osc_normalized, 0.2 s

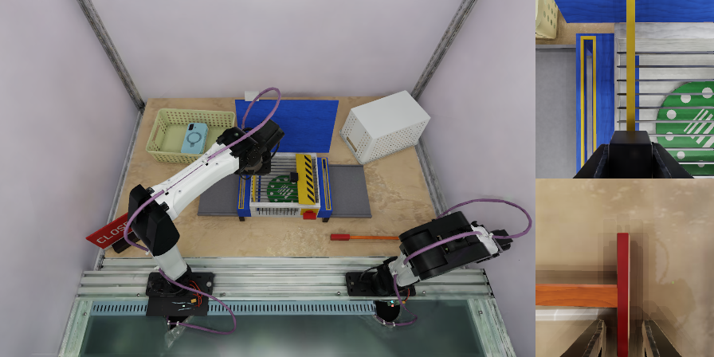R 112 -490 14, 34 1 -94, -2 -100 -2, 20. L 307 77 195, 41 0 -91, 0 -100 0, 20. Camera -166 25 949, 50 1 -87, 0 -100 -1

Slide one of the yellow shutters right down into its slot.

[-0.007, 0.029, 0.095, 0.028, 0.018, 0.000, 0.52, -0.001, -0.003, 0.001, -0.001, 0.000, -0.005, 0.75]
